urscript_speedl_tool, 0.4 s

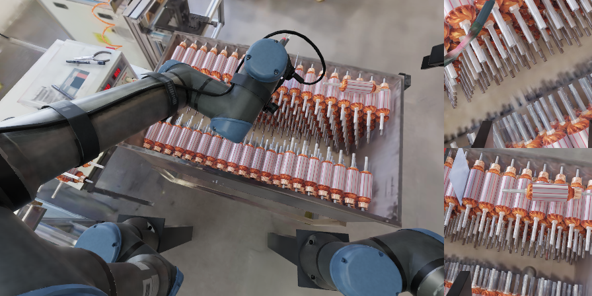R 389 309 261, 6 86 51, 99 -1 -11, 88. L 83 588 370, 6 95 32, 72 18 -67, 65. Camera 793, -4 94 34, 100 4 0

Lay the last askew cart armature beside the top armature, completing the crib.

speedl(in_tool([0.000, 0.000, 0.000, 0.00, 0.00, 0.00]), a=5) # right
rq_move(0) # right
speedl(in_tool([0.239, 0.117, 0.047, -0.16, 0.27, 0.75]), a=5) # left
rq_move(65) # left
